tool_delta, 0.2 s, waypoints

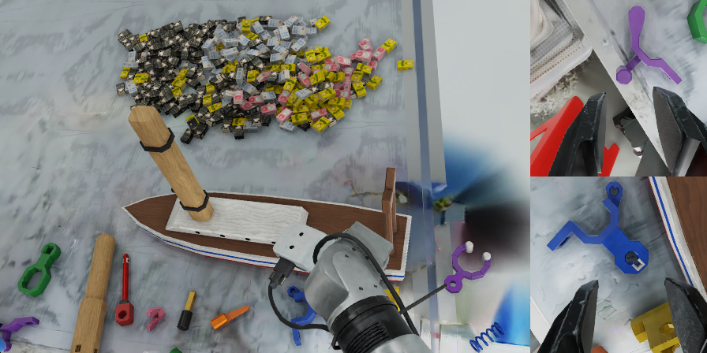R -50 669 268, -22 96 16, 60 1 80, 45. L -549 659 244, -23 95 23, 68 -1 73, 30. Camera 717, -17 81 56, 98 21 0

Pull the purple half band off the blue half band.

R500500500500500500499 L500495498501499500501
